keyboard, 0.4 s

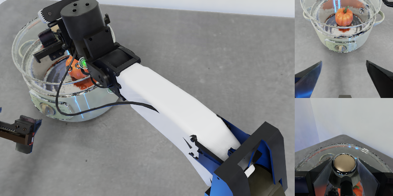R -194 377 442, -61 29 74, 77 -1 64, 46. L -251 425 241, 20 73 65, 96 1 -29, 86. Camera 604, 0 83 56, 100 0 0

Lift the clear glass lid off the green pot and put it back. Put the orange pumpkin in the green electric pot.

R> x31 L> f1 z2
